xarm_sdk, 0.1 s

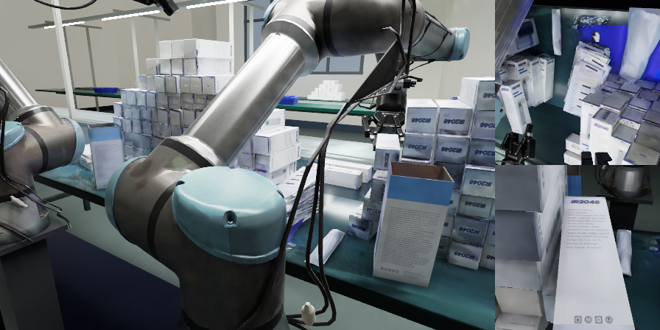R 605 -349 161, -76 -13 -64, -17 99 0, 48. L 288 61 475, 42 -46 -78, 1 86 -50, 5. Camera -245 -486 347, 80 53 -29, 55 -84 0
right.set_servo_cartesian([605.4, -348.5, 161.3, 180.0, -50.0, -170.0])
right.set_gripper_position(470)
left.set_servo_cartesian([288.3, 60.5, 475.5, -147.3, 21.4, -167.3])
left.set_gripper_position(52)

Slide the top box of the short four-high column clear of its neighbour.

right.set_servo_cartesian([609.5, -349.7, 160.2, 180.0, -50.1, -170.3])
right.set_gripper_position(462)
left.set_gripper_position(56)
